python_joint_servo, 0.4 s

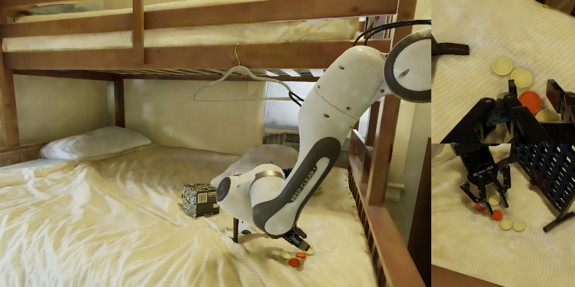R joints 8 43 -2 -103 -47 109 -32, 536 -121 120, -28 -74 -61, -94 35 1, 41. Camera 189 596 572, 71 -68 -19, -69 -72 4
arm.servo_j([0.132, 0.759, -0.042, -1.799, -0.824, 1.895, -0.556])
arm.gripper.move(0.041)

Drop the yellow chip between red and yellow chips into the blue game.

arm.servo_j([0.149, 0.776, -0.057, -1.780, -0.829, 1.883, -0.564])
arm.gripper.move(0.040)
